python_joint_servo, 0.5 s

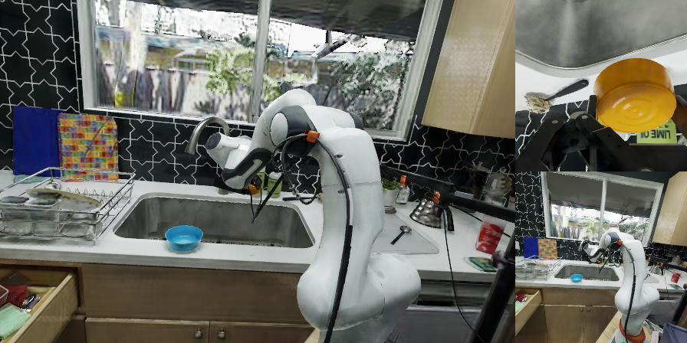R joints -26 22 2 -100 -64 130 98, 615 -419 107, 5 -75 -66, 99 11 -5, 70. Camera -100 486 513, 58 -76 -28, -77 -63 11
arm.servo_j([-0.458, 0.393, 0.038, -1.751, -1.112, 2.276, 1.718])
arm.gripper.move(0.070)

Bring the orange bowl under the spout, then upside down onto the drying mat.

arm.servo_j([-0.612, 0.142, -0.075, -2.106, -1.144, 2.258, 1.916])
arm.gripper.move(0.031)
